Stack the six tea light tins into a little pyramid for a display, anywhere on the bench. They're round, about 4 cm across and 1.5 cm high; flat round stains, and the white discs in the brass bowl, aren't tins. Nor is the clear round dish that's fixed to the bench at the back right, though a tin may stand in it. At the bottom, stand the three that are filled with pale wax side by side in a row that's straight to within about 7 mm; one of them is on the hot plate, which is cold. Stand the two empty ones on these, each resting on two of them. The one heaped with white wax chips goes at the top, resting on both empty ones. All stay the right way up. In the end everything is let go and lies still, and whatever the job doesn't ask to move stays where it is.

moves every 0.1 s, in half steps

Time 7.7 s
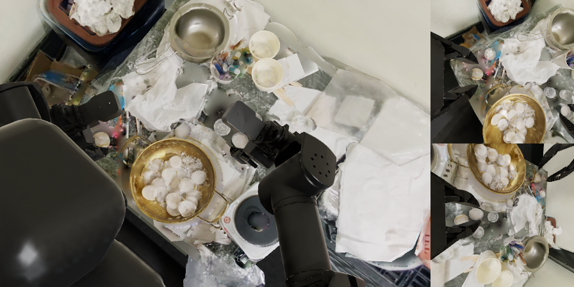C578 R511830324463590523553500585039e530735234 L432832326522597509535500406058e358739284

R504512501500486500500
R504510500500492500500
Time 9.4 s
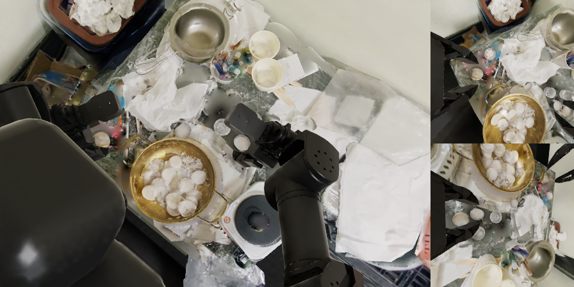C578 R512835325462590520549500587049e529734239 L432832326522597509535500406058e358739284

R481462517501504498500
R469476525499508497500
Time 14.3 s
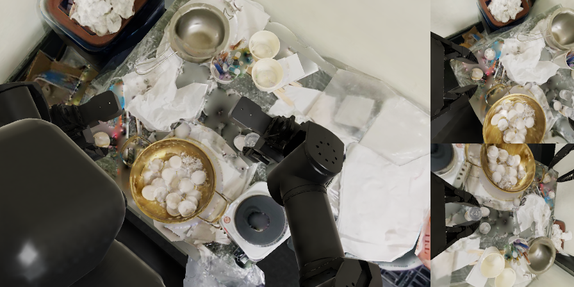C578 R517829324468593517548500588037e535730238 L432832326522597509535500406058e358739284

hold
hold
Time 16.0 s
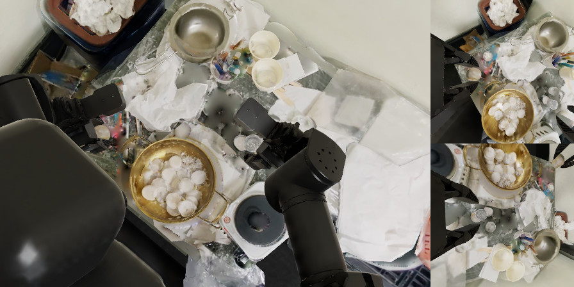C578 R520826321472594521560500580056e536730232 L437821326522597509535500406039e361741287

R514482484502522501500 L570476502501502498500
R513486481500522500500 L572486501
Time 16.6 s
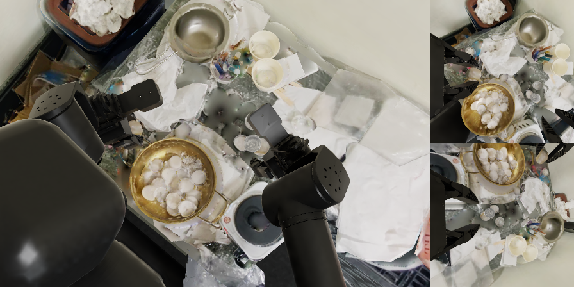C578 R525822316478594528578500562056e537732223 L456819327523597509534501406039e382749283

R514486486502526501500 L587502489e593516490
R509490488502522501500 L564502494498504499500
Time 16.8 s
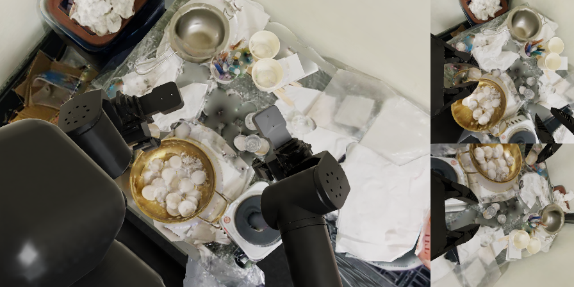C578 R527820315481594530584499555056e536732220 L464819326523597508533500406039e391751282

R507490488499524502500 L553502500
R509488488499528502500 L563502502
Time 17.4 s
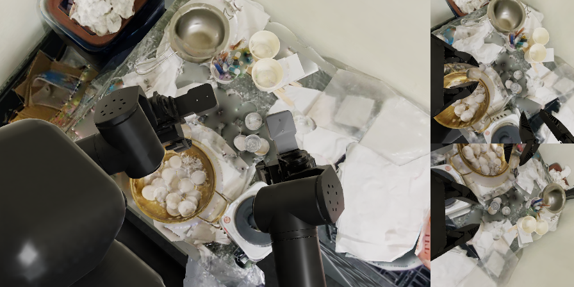C578 R530818311490594534595499531056e530737216 L481820326525597507529499404039e403751286

R498498499501506503500 L511498504
hold
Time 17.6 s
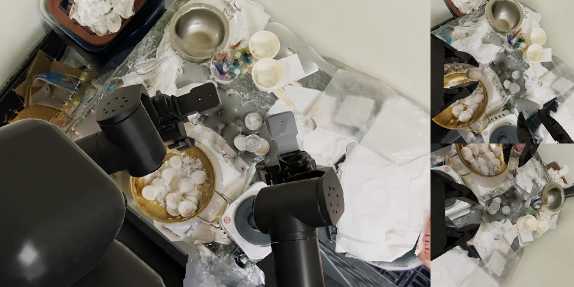C578 R530818311490593534596500530056e529738215 L481820327525597507529500404039e404751287

hold
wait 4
L525500501503500492500
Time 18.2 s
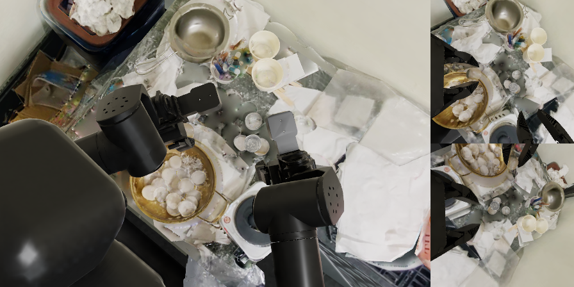C578 R530818311490593534596500530056e529738215 L482820326526596507529500404039e404751287

L549500499506500485500
L556498505504502489500
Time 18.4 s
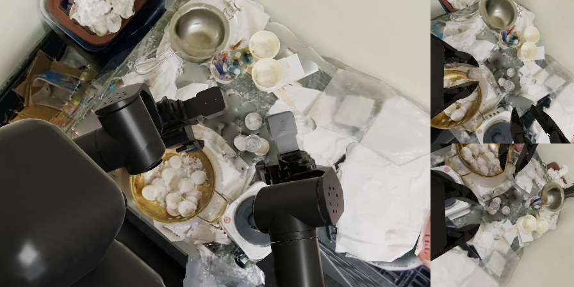C578 R530818311490593534596500530056e529738215 L488821325531595509529500404039e404751288

L551502506
L550510508501502503500
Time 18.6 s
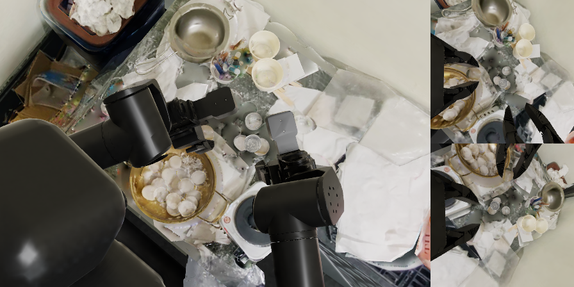C578 R530818311490593534596500530056e529738215 L493821326531595509528499404039e407751291

L543516505
L531522507500502504500
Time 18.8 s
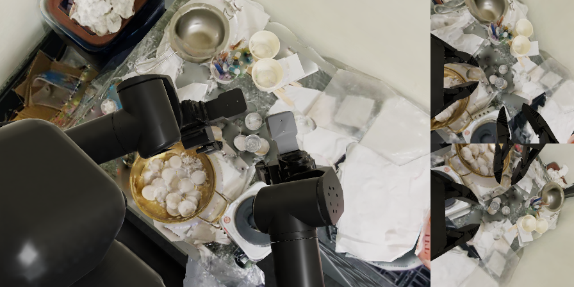C578 R530818311490593534596500530056e529738215 L497824326530595508528500404039e411750295

L523526506498502506500
L515516506
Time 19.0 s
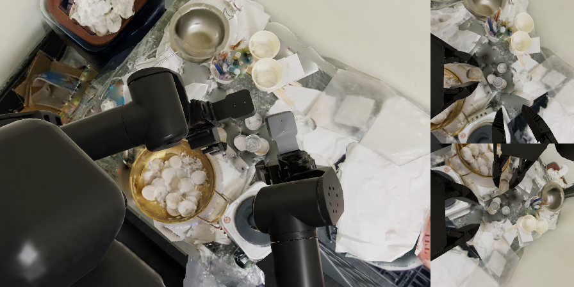C578 R530818311490593534596500530056e529738215 L499826326528596507527499404039e413750299

L511514506500502504500
L508518501
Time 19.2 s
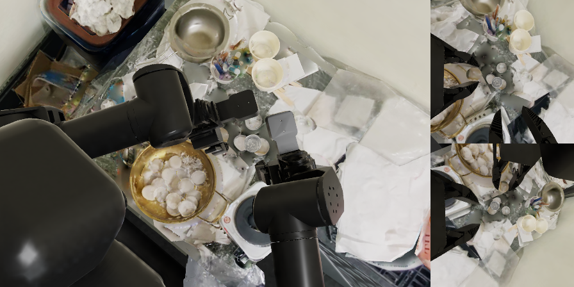C578 R530818311490593534596500530056e529738215 L500828326526596507526500404039e415749300

L505516504500502504500
L504514501
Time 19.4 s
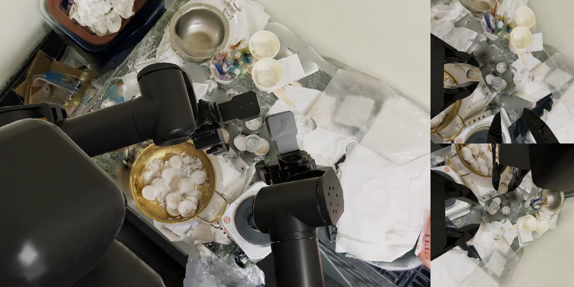C578 R530818311490593534596500530056e529738215 L500829326525597507526500403039e416749302

L505512504
L502514501499500502500
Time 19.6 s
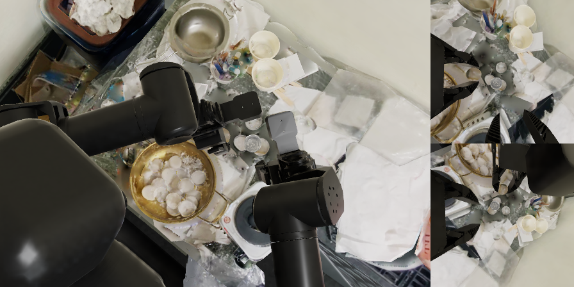C578 R530818311490593534596500530056e529738215 L501831326524597506526500403039e417748303

L500514500e505494521
L503512503e502496522
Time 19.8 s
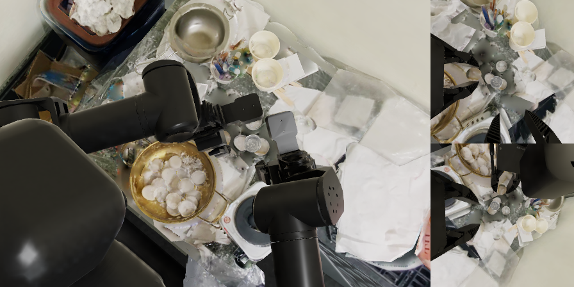C578 R530818311490593534596500530056e529738215 L501832326524597506526500403039e417748304

L500508506
L501504503
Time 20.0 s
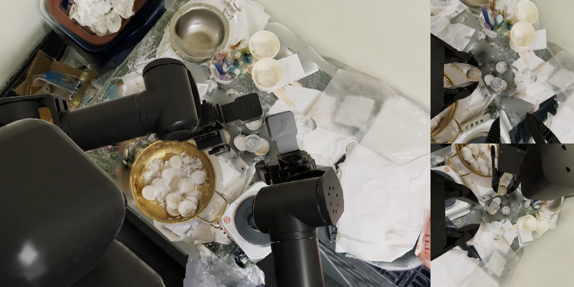C578 R530818311490593534596500530056e529738215 L501833326524597506526500403039e417748305

hold
hold
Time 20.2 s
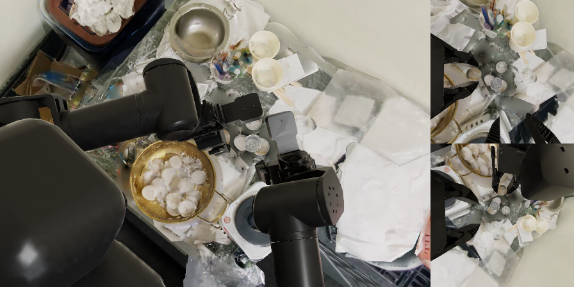C578 R530818311490593534596500530056e529738215 L501833326524597506526500403039e417748305

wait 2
L502512501
L503524499
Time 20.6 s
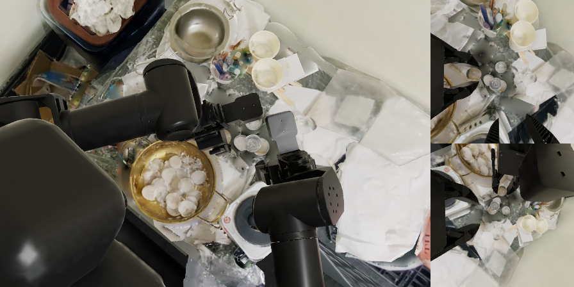C578 R530818311490593534596500530056e529738215 L501835326524597506526500403039e417748305

L499526497
L499520497e503494520
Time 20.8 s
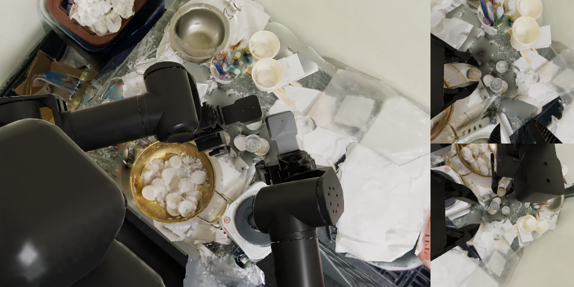C578 R530818311490593534596500530056e529738215 L501837325524597506526499403039e417748306

L500512500e501494526
L498506510
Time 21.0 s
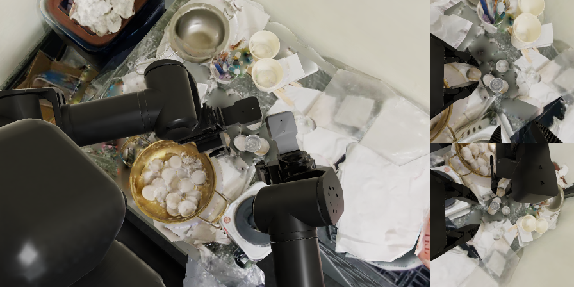C578 R530818311490593534596500530056e529738215 L501838326524597506526500403039e417747308

L501502503499502502519
L500500500499502502519
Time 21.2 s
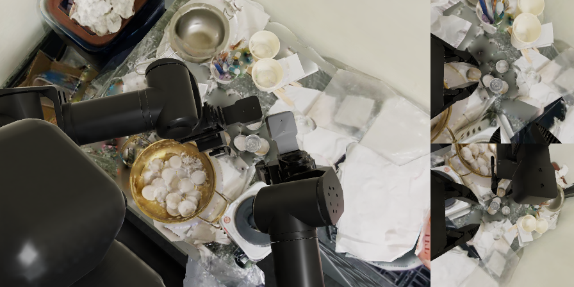C578 R530818311490593534596500530056e529738215 L501838326523597506525500403046e417747309

L500468500501500498514
L501440498501500498506
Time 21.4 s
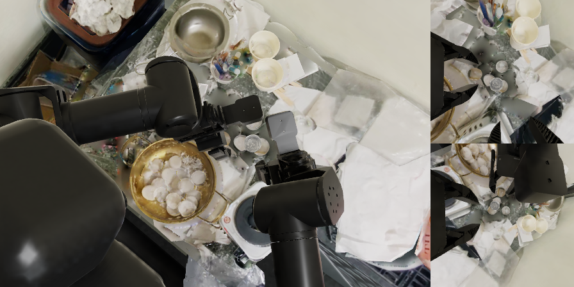C578 R530818311490593534596500530056e529738215 L501834326524597506525500403056e417747309

L503454499e487498519
L490456505501500492500e462502522
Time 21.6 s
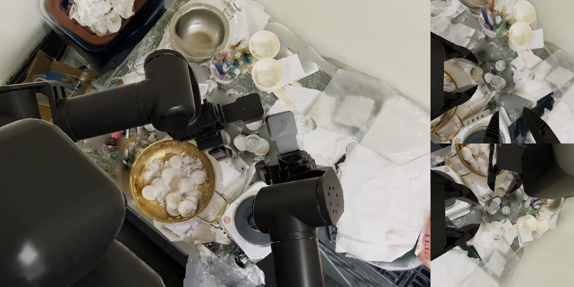C578 R530818311490593534596500530056e529738215 L501829326525597506525499403056e415747311

L472444518504500489500
L469438510505498487500
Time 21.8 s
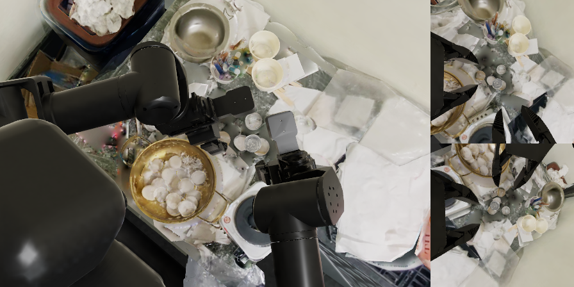C578 R530818311490593534596500530056e529738215 L498823328529595508525500403057e408748312

R494506515 L452462510503498492500
R487512529 L435486514e427496524
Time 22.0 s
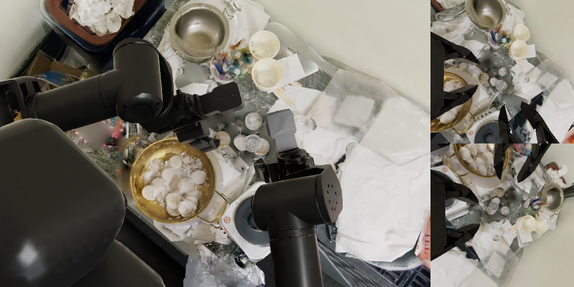C578 R529819313489593534596500529056e528738217 L493820328532595508525500403057e402748312

R487514536500502500500 L431496519e429490531
R489516536 L433500526
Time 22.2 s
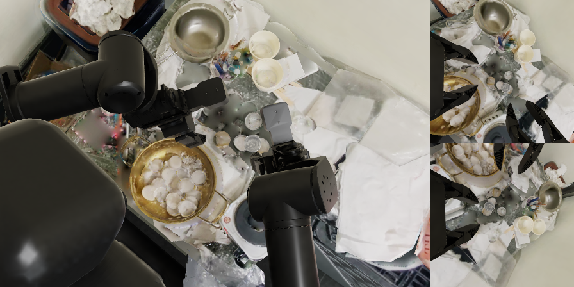C578 R527820317489593534596501529056e526739221 L486819331531595509525500403057e395747315

R488516538500504500500 L432504518
R490514533 L439506514
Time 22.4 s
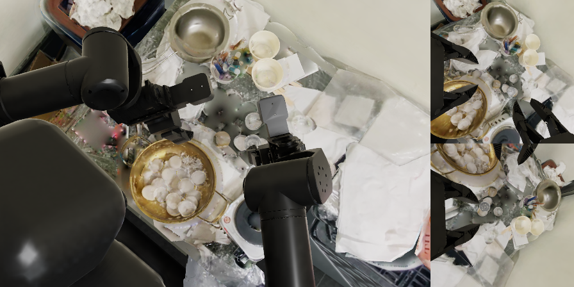C578 R525822321489593535596501527056e524740225 L479820333531595509525501403057e388746317

R488514532499504497500 L439506514500498500500
R489516534499506497500 L434504516e430474523
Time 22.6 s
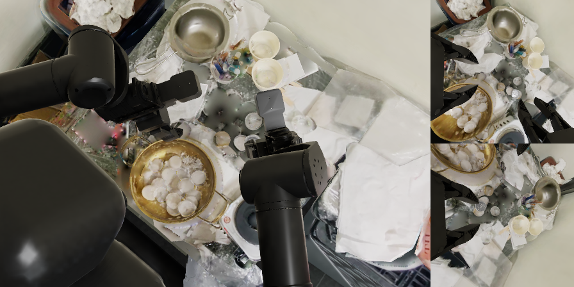C578 R524823324491593535597500525056e522741228 L473820334532594509526500403057e382744318

R488514527 L444506513e442474525
R495514526500504500500 L444506518
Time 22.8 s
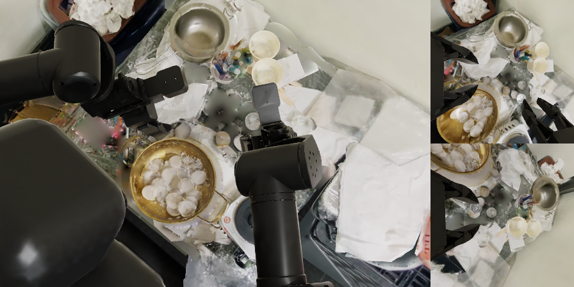C578 R522825327491593535597500524056e520741232 L468821337532594509526501404057e376741321

R493514531500506500500 L438506513498498499500
R494508523 L452506510
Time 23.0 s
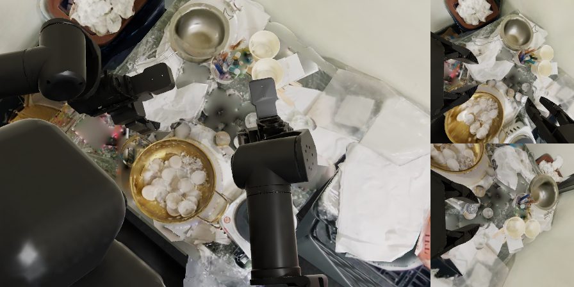C578 R521826330491593535597501523056e518742235 L462821338531595509527500404057e370738322

R499508521501504498500 L453504511
R497512526499506497500 L445502512
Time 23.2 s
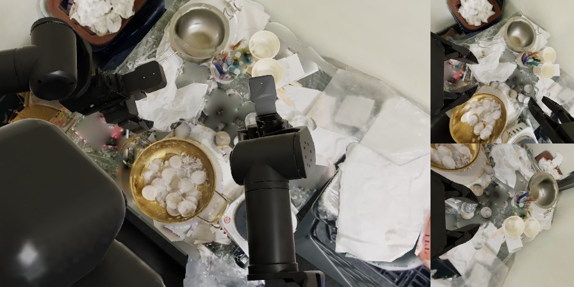C578 R520827332492593535598500521056e517742237 L457821339532594509527500404057e366736322

R489512530500506500500 L434506518500498504500
R495512526500506500500e496492528 L439506516
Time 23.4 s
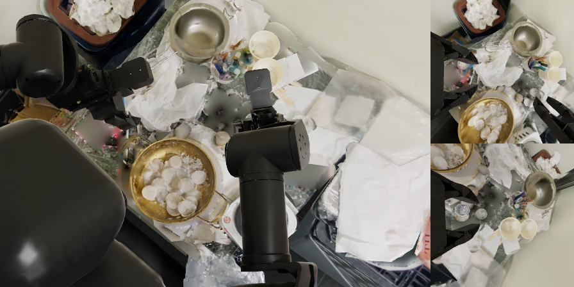C578 R519828335493593535598501519056e515741240 L451822341531595509528500404057e361732323

R500514517498506499500e502492524 L448506515
R501512515499504497500 L448510513501498498500
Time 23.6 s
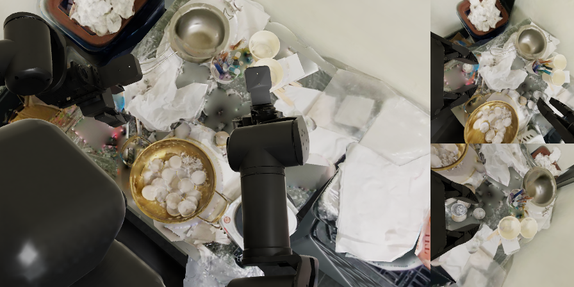C578 R519829337494593535599500517056e515741243 L446823343531595509528500404057e357729324

R498512510 L455514511
R500512504500502500500 L459518508500498500500
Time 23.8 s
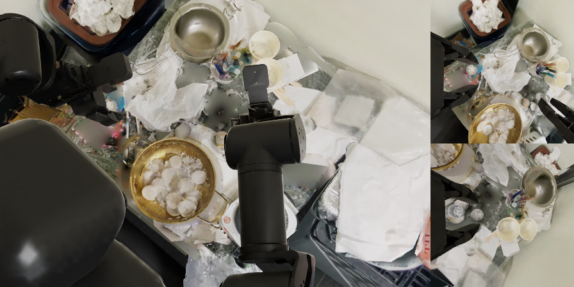C578 R518831338494593535599500516056e514741244 L442824343532594509528500404057e354726324

R506508502 L476512506
R503504503 L482516504501498498500
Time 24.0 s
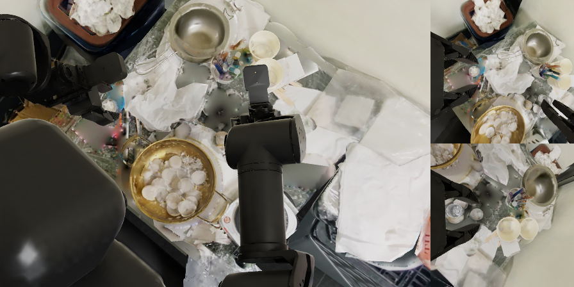C578 R518831338494593535599501515056e514740244 L440825344533594509529500404057e352725324

R504502501e516492504 L485518505
R504502501e518492502 L480518501
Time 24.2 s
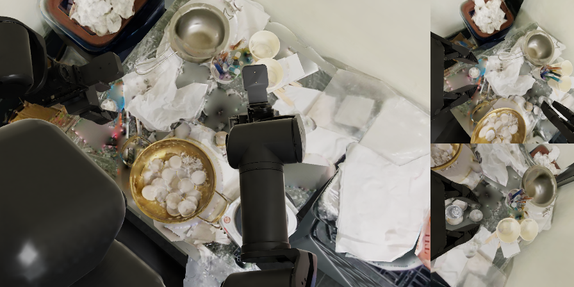C578 R518832338494593535599501515056e515740244 L439827345533594510530500404057e351725323

R509502499 L487516500
L492516499501500498500
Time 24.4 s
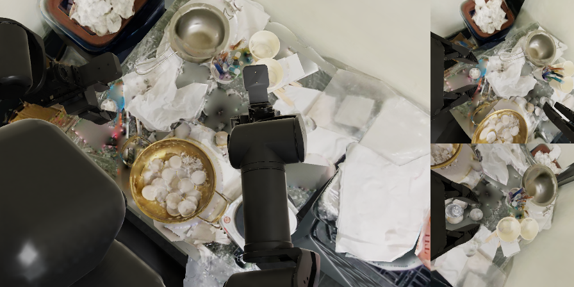C578 R518832338494593535599501515056e515740245 L438828345534594510530500404057e351724323

R504500500 L492516499
R504500500 L491516497
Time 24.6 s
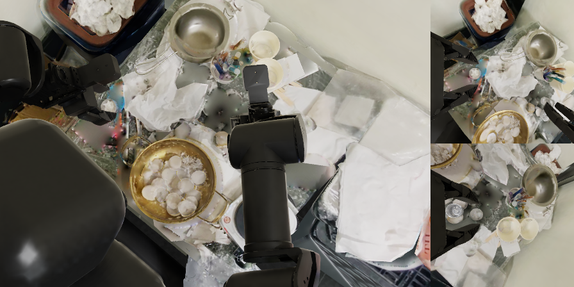C578 R518832338494593535599500515056e515740245 L437830345534593510530500404057e351724323

L494516498
Re516492502 L497512497
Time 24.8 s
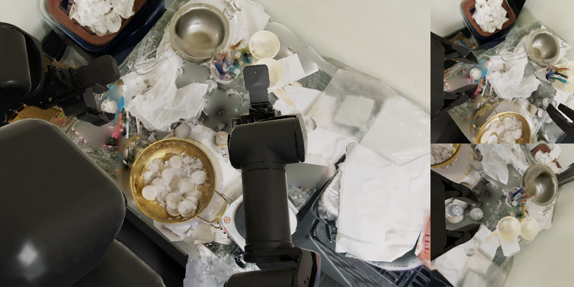C578 R518832338494593535599501515056e516739245 L437831345534594510530500404057e351725322

Re518492502 L501508498501498498500
R506500500
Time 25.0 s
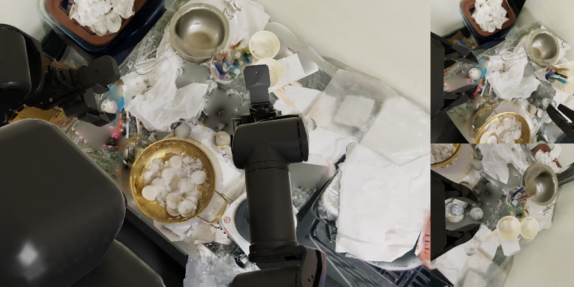C578 R519832338495594535599500516056e517739245 L437831345535593511530500405057e351725322

L498502499
R496500499 L497502501
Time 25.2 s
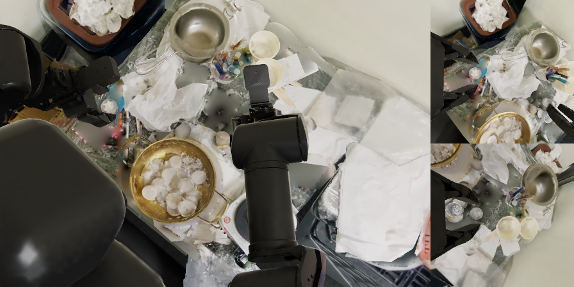C578 R518832338494593535599500516056e517739245 L437832345535593511530500405057e351725322

hold
hold
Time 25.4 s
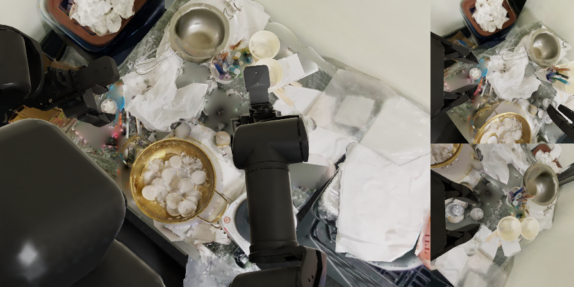C578 R518832338494594535599500515056e517739245 L437832345534593511530500405057e351725322

hold
hold
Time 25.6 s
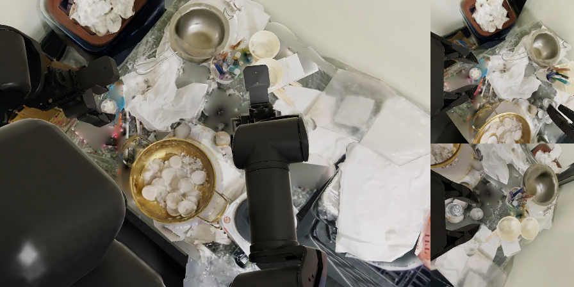C578 R518832338494594535599500515056e518738245 L437832345534593511530500405057e351725322

hold
R499514502
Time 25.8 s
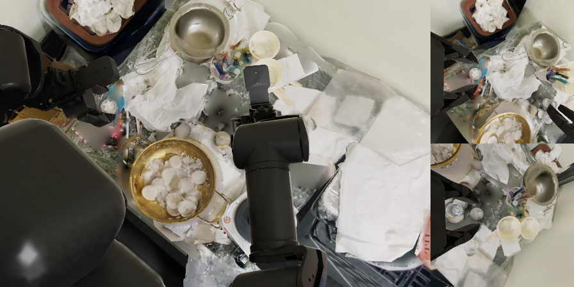C578 R519832338494593535599500515056e517738245 L437832345534593511530500405057e351725322

R499530502
R500534496
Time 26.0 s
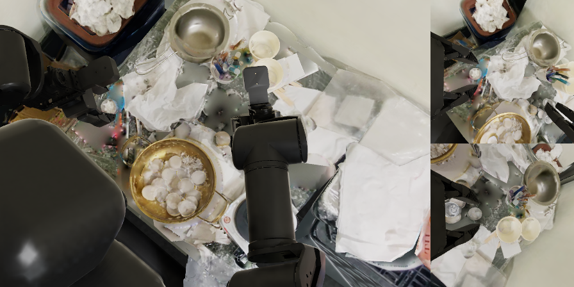C578 R518835338494593536599500515056e517738246 L437832345534593511530500405057e351725322

R500526494
R501514498500502500476
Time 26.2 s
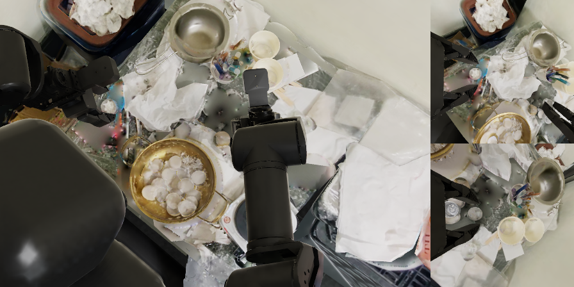C578 R519837338495593535599500515054e516738246 L437832345534593511530500405057e351725322

R501506498500502500476
R499502497500500500482e512492502
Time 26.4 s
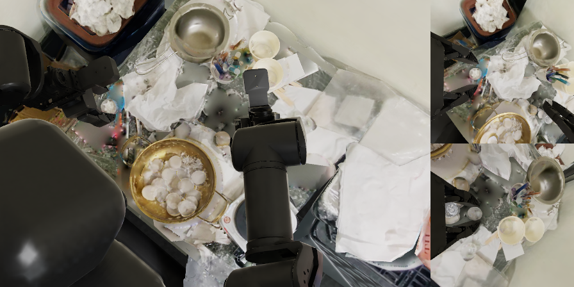C578 R518837338495593536599500515038e516738247 L437832345534593511530500405057e351725322

R499502497500500500494e516492504
R504486495
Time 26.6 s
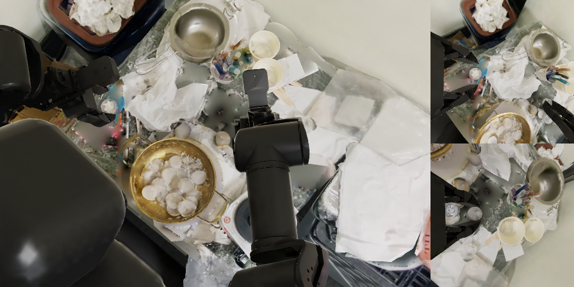C578 R518837338495593536599500515038e518738246 L437832345534593511530500405057e351725322

R501470496
R496458500
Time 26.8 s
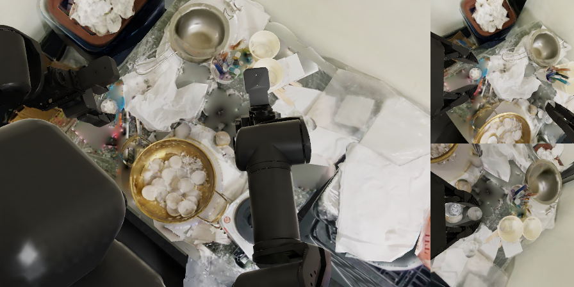C578 R519833338495593535599499515038e519738245 L437832345534593511530500405057e351725322

R494456500499500502506
R489458496499496502500
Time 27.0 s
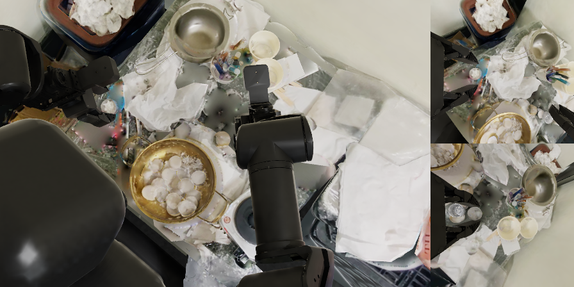C578 R518829337495594535599500515038e520737244 L437832345534593511530500405057e351725322

R488460493502490501500
R483470487502482501500
